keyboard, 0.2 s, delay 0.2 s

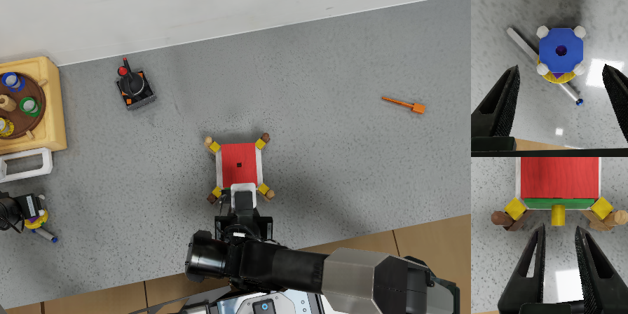R 13 766 62, -4 77 64, 100 1 5, 24. L -454 812 60, -19 97 17, 95 14 28, 71. Camera 902, 0 98 21, 100 0 0

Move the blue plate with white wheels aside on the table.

L> a2 f10 w2
